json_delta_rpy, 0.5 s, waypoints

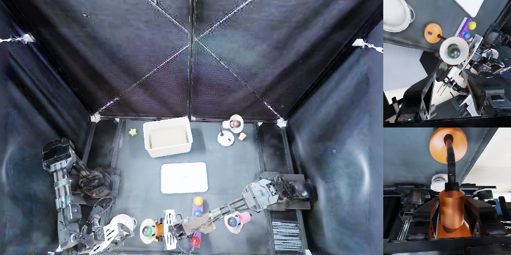R -210 135 153, -5 63 -78, -100 -10 -1, 35. L -242 229 299, 5 -55 -83, 48 -72 50, 54. Camera -219 6 1230, 44 -1 -90, 2 -100 3

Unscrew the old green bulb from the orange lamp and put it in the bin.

{"right": {"position": {"x": -17.4, "y": 15.9, "z": 0.3}, "rotation": {"roll": 0.9, "pitch": 0.2, "yaw": 1.0}, "grip": 0.00}, "left": {"position": {"x": 4.3, "y": -1.7, "z": -5.3}, "rotation": {"roll": 0.1, "pitch": 0.2, "yaw": 0.2}, "grip": 0.86}}
